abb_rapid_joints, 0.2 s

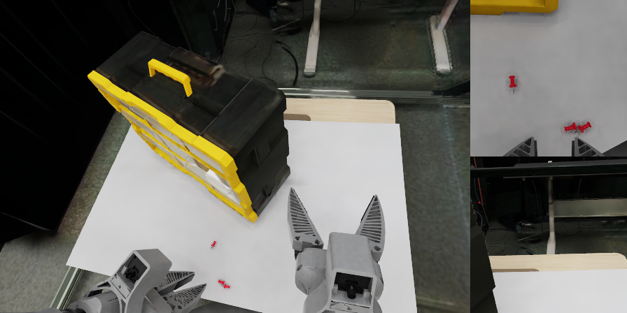R joints -69 1 1 -102 -1 -53 1, 514 -226 192, 90 1 -43, 0 -100 -2, 119. L joints 35 18 43 -78 -91 79 48, 354 17 86, 33 -21 -92, -47 -88 3, 26. Base. Camera 337 -183 640, 47 26 -85, 17 -96 -20
T_ROB_R: MoveAbsJ [-68.5,1.1,0.8,-102.1,-0.6,-53.2,0.9], vmax, fine, tool0;
T_ROB_R: g_MoveTo 119.2;
T_ROB_L: MoveAbsJ [35.2,18.2,43.4,-77.9,-90.7,78.6,48.1], vmax, fine, tool0;
T_ROB_L: g_MoveTo 25.6;
Set_base [0.0,0.0,0.0];

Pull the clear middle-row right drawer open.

T_ROB_L: MoveAbsJ [27.0,17.2,52.8,-69.0,-98.9,78.0,50.3], vmax, fine, tool0;
T_ROB_L: g_MoveTo 22.0;
